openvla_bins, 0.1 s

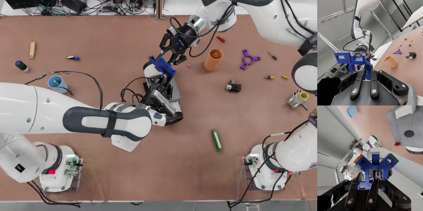R 18 -177 762, -66 74 -14, 62 63 47, 39. L 44 -124 786, 51 -79 35, 63 61 47, 14. Camera 1038, 0 -35 -94

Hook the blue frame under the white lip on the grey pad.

128 128 128 129 128 128 106 128 128 128 128 128 128 0
